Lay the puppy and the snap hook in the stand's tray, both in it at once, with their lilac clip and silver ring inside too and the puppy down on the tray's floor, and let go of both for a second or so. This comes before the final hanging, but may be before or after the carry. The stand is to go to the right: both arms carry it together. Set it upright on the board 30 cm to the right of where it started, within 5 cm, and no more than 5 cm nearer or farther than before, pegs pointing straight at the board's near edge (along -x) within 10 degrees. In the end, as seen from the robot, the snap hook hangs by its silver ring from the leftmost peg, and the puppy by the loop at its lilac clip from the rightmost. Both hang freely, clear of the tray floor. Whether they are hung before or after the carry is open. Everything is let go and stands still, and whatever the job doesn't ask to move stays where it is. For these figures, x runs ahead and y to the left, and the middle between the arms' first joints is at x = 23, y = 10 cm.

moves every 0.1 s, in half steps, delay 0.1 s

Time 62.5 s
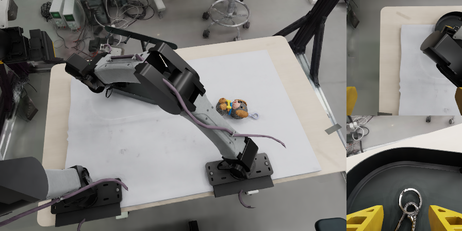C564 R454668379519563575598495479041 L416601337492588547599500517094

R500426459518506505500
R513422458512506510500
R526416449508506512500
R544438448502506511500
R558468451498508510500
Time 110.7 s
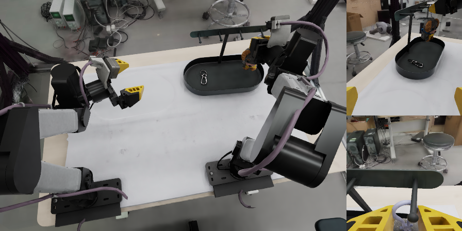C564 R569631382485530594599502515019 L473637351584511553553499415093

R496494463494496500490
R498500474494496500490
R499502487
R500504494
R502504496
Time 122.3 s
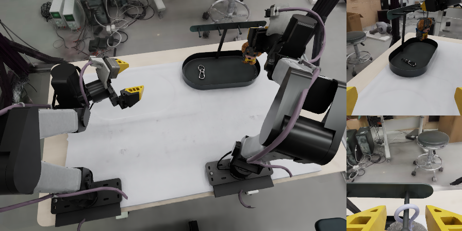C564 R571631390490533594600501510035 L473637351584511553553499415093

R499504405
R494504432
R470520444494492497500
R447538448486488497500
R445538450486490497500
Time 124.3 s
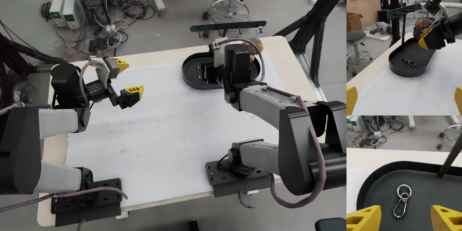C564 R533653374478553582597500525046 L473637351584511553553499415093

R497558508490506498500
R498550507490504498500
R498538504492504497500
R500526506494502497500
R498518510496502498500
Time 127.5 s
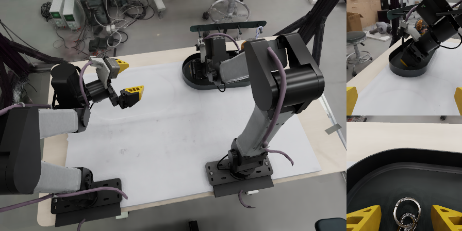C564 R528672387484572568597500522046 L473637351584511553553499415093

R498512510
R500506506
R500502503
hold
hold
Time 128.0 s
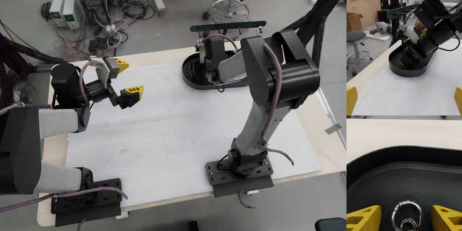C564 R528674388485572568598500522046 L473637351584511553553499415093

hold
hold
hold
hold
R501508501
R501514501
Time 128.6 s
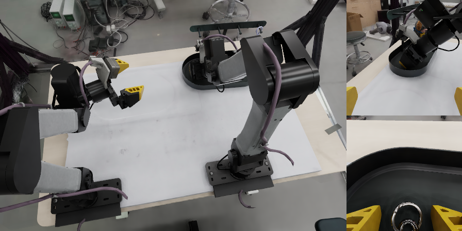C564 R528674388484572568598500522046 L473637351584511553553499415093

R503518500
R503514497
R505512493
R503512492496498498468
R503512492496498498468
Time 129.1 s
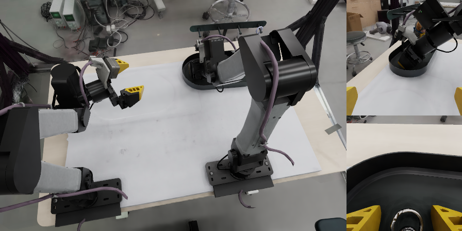C564 R528674390484570569598500522038 L473637351584511553553499415093

R503512492496498498485
R503512492496498498490
R503512492496498498490
R503512492496498498490
R502512490
R500512492
R500510492
R500510492
R500510492
R500510492
R500510492
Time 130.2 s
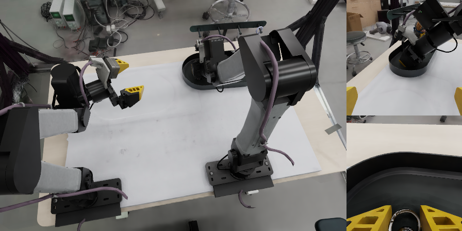C564 R528674390484570569598500522025 L473637351584511553553499415093

R500510492
R500496497
R500482500
R502468490507500502490
R505458476518500505490
R510446464525500507490
R510432464532500508490
R507408466538504509490
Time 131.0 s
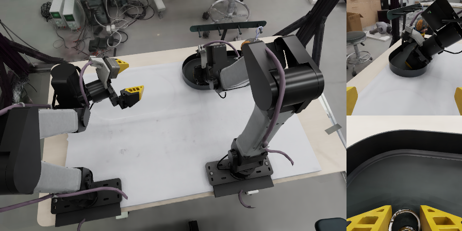C564 R529674383484569570597500523025 L473637351584511553553499415093

R506390465539506507490
R497374470544514509490
R490364474548522507490
R488368473546532509490
R497368470546542509490
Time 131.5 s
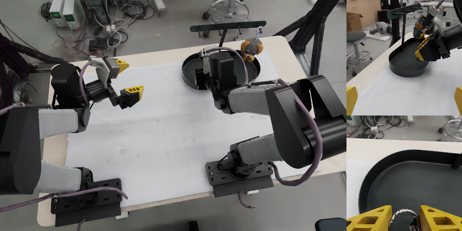C564 R527658373482553583597497522025 L473637351584511553553499415093

R504370475548546510490
R514370479552548512490
R523382492553542513490
R528390504555534512490
R529412517546526509490
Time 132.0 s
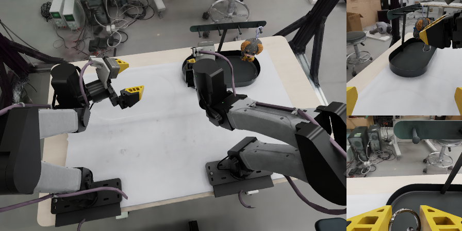C564 R522638369495525597600497506025 L473637351584511553553499415093

R522436523537518501490
R516460523520512498490
R513472520511508498490
R515466519511508503490
R509458522514506506490
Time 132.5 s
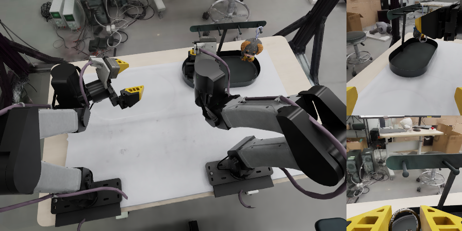C564 R523633373501511599600495500025 L473637351584511553553499415093

R506452524514504509490
R503448524514504509490
R501442518517504512490
R499440514517502512490
R502442511517504512490
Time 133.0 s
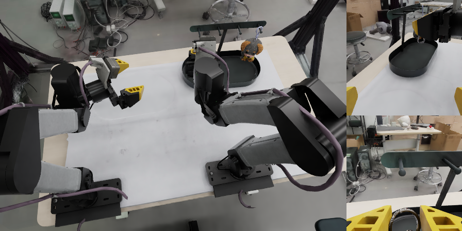C564 R524635375502513599600493498025 L473637351584511553553499415093

R502442511517504512490
R502442511517504512490
R502440511517504512490
R504450507514504509490
R506466503510502507490
R506480500507502505490
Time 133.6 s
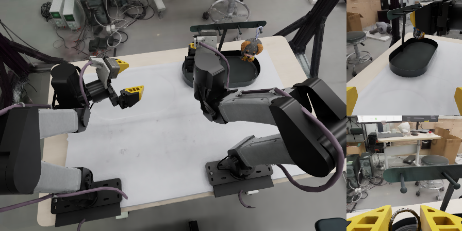C564 R523630376503508600600497498025 L473637351584511553553499415093

R503490500
hold
hold
hold
R498496510506500500490
R496494520511500500490
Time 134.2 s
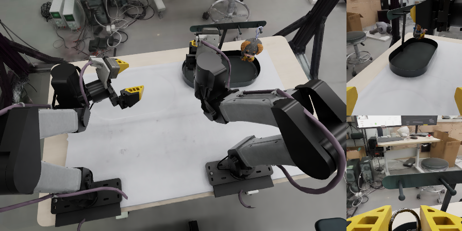C564 R524627377503504600600500497025 L473637351584511553553499415093

R495506527510500496490
R493520528503498492490
R493520525499498490490
R492516524497496491490
R492516521497496494490
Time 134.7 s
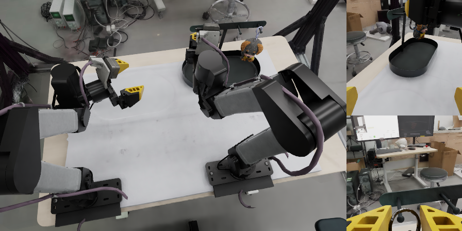C564 R524625381505496600600501495025 L473637351584511553553499415093

R492518521496496496490
R492520518496496496490
R492522518496496496490
R492522518496496496490
R492524518494496497490
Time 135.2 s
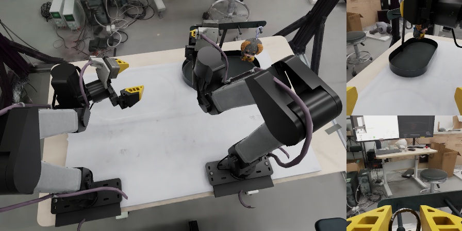C564 R524625385505495600600500495025 L473637351584511553553499415093

R492522518494496497490
R491520519497496497490
R492520518497496497490
R492518512494496497490
R495514507496496498490
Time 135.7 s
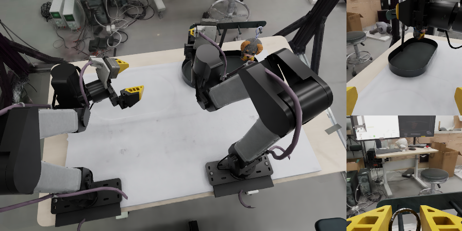C564 R523627388505496600600500495025 L473637351584511553553499415093

R496512504
R496512504
R496512504
R496512504
R497510503
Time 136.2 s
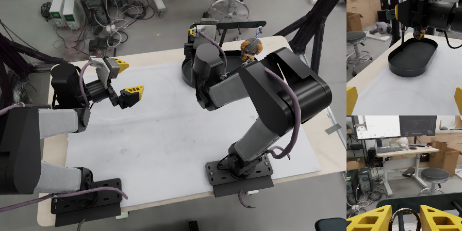C564 R523627388504496600600499496025 L473637351584511553553499415093

R499508501
R500504500
hold
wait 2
R500506500
R500510503
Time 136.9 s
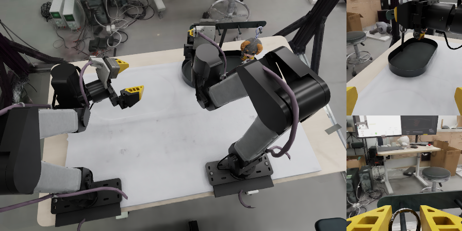C564 R523628389503497600600499497025 L473637351584511553553499415093

R501510501
R500508500
hold
hold
hold
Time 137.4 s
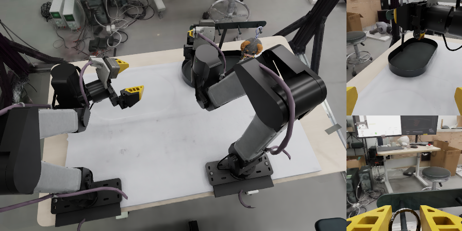C564 R523629389503497600600499497025 L473637351584511553553499415093

R501502499499500499522
R501502499499500499522
R501502499500500500514
hold
hold
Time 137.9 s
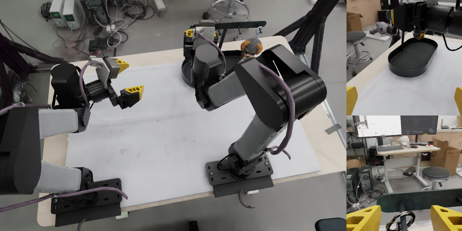C564 R523629389503497600600499497045 L473637351584511553553499415093

hold
R501502475
R503502451496500498500
R510496434484504501500
R514482430477508505500
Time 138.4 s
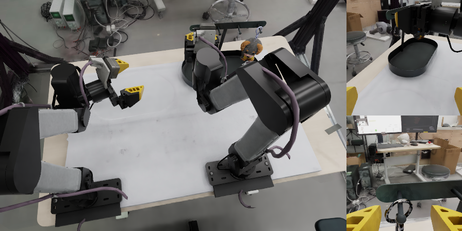C564 R523631385503501600600497498045 L473637351584511553553499415093

R524468437474516510500
R528464444475518515500
R520456468488518517500
R512446478496516520500
R511458479492514515500
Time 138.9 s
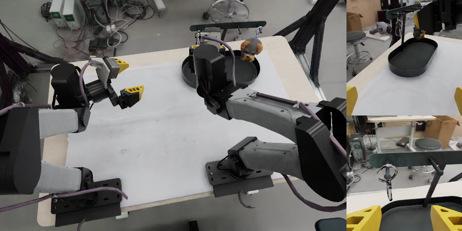C564 R527631374509526596599493493045 L473637351584511553553499415093

R511464479491512514500
R508458485498512515500
R503460489501510513500
R502466487500508511500
R503468486497508508500
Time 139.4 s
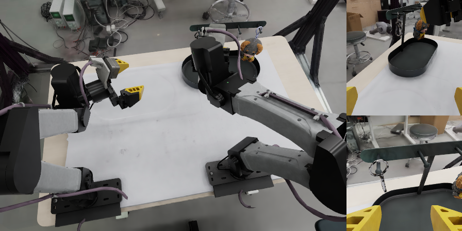C564 R529630370513537592599495488045 L473637351584511553553499415093

R505466485497508508500
R502464490501508510500
R500466494507506510500
R499470499510504507500
R500474497507504505500
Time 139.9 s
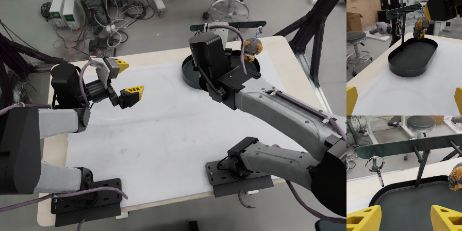C564 R530628368515542589599496485045 L473637351584511553553499415093

R499476499506504503500
R499476499507504502500
R500480500507502502500
R501488499
R501492499
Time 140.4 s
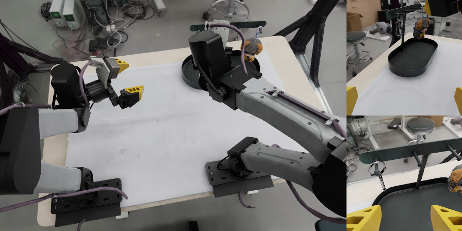C564 R530626368515540590599498484045 L473637351584511553553499415093

hold
hold
hold
hold
hold
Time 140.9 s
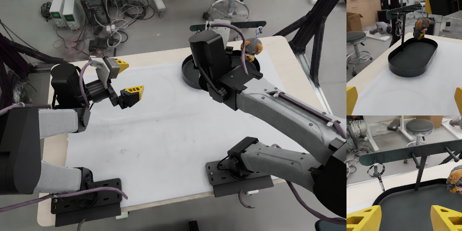C564 R530625368516540590599498484045 L473637351584511553553499415093

hold
hold
hold
hold
hold
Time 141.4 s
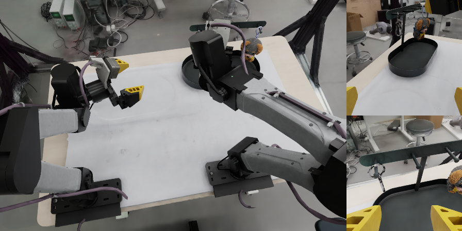C564 R530625368516540591599498484045 L473637351584511553553499415093

hold
hold
hold
hold
hold
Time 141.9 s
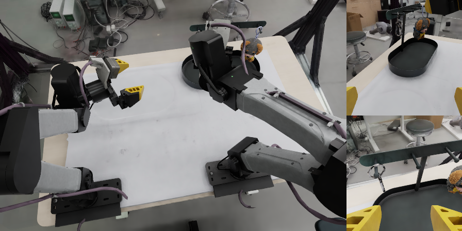C564 R530625368516540591599498484045 L473637351584511553553499415093

done
